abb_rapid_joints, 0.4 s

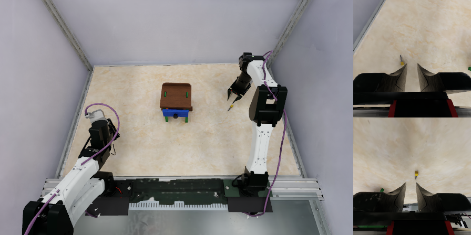R joints -3 136 122 -73 -3 37, 446 -296 56, 2 6 -100, -65 -76 -6, 28. L joints -7 47 14 1 -21 -19, 264 324 74, 82 25 -52, 36 -93 11, 28. Camera -108 -19 862, 48 3 -88, 0 -100 -3
T_ROB_R: MoveAbsJ [-2.7,136.0,121.9,-73.3,-3.1,37.4], vmax, fine, tool0;
T_ROB_R: g_MoveTo 28.2;
T_ROB_L: MoveAbsJ [-6.8,47.3,13.9,0.8,-20.5,-19.1], vmax, fine, tool0;
T_ROB_L: g_MoveTo 28.4;

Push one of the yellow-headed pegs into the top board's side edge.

T_ROB_R: MoveAbsJ [-2.9,136.8,120.4,-72.2,0.4,36.2], vmax, fine, tool0;
T_ROB_R: g_MoveTo 28.7;
T_ROB_L: MoveAbsJ [-8.4,53.1,14.1,2.2,-31.9,-23.0], vmax, fine, tool0;
T_ROB_L: g_MoveTo 28.9;
